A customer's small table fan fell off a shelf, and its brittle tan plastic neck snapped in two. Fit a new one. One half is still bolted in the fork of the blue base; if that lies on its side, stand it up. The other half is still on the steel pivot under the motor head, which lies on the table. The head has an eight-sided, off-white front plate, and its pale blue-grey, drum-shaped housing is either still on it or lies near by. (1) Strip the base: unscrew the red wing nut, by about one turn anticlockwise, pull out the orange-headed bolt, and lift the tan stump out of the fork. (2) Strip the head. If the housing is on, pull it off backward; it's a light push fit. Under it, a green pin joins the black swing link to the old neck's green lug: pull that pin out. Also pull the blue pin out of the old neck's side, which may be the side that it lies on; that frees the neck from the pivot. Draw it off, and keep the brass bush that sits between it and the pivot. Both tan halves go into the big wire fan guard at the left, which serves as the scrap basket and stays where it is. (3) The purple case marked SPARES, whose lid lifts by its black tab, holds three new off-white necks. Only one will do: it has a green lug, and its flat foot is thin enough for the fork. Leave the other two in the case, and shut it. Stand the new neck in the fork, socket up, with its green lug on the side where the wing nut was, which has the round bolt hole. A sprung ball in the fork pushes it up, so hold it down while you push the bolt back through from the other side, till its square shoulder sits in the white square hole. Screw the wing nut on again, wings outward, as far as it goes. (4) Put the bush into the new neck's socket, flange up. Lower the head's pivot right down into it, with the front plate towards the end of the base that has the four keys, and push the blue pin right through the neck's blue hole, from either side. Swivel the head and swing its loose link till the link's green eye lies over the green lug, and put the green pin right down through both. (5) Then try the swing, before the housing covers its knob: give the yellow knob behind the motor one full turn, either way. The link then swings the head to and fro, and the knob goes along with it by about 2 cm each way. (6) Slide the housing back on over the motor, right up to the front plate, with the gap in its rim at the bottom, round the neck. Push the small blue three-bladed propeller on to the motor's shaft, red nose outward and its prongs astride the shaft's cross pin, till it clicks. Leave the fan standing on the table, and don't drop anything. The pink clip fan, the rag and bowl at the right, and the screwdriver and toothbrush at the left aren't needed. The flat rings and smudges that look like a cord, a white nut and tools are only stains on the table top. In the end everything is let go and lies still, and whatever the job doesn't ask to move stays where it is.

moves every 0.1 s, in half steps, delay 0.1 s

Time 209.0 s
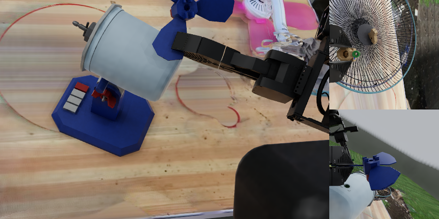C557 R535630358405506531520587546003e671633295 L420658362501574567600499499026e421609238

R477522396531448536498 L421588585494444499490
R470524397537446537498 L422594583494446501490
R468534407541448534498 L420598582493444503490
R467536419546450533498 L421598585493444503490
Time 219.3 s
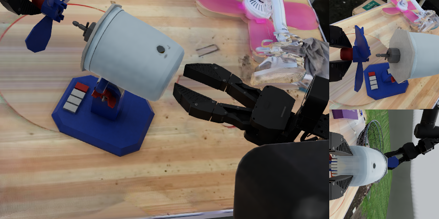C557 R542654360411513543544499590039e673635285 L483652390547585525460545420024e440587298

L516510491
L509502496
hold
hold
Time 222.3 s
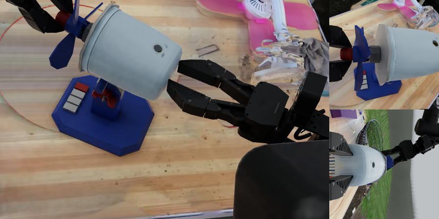C557 R540653362411513543544499590039e671638286 L493655385545586524460544419024e438584295

L509496498
L509496498
L509496498
L509496498
L509496498
L509496498
L509496498
L507496497
L507496497
L507496497
R514498493 L507496497500502498521
R530496484 L507496497500502498521
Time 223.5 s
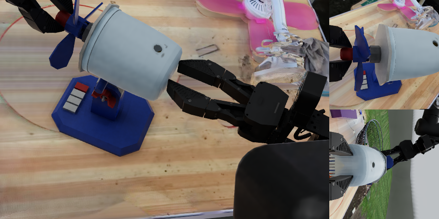C557 R540653362411513543544499590039e672636286 L493655385546585524460544420025e438584295

R549478482 L500502500500500500517
R560468481 L496504501500498502507
R547462490 L496504501
R532470495 L494504501
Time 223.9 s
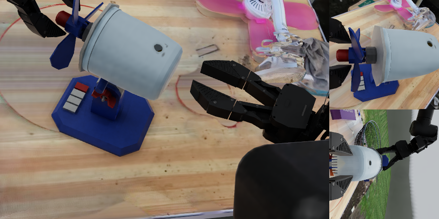C557 R549648359411513544544499590039e679623285 L495654384547585524460545420042e438584295

R515482499 L485502505
R505498497 L476498507
L451478509
L430460509
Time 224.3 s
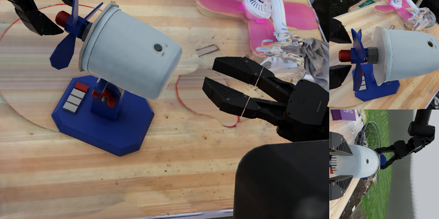C557 R552645359411514543544499590039e681613287 L493653385547585524459545420043e438584294

L425440495
L431426478
L454438475
L473460482
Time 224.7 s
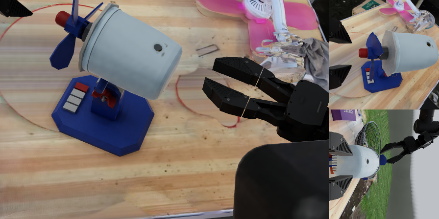C557 R552645359411514544544499590039e681613287 L481640382547585524460545420043e435582290

L486486489
L490498498
L492504498
L492504500
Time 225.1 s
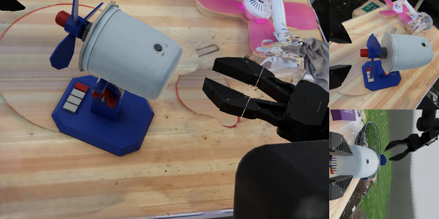C557 R552645359411514544544499590039e681613287 L480637380547585524460545420043e434581288

L492504500
L492506500
L492506500
L489504502
L489504502
L489504502
L489504502
L489504502
L491504502
L492506500
L492506500
L492506500
L491504502
L489504502
L492504500
L494504501
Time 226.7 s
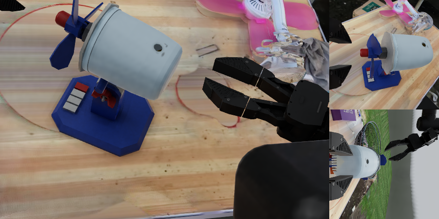C557 R552645359411513544544499590039e681613287 L480637380547585524460545420043e434581287

L494504501
L494504501
L494504501
L494504501
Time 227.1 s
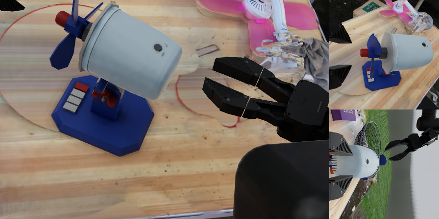C557 R552645359411513544544499590039e681613287 L479637380547585524460545420043e434581287

L494504501
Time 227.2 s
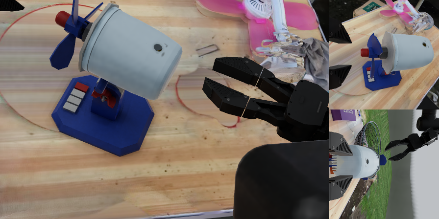C557 R552645359411513544544499590039e681613287 L479637380547585524460545420043e434581287

done
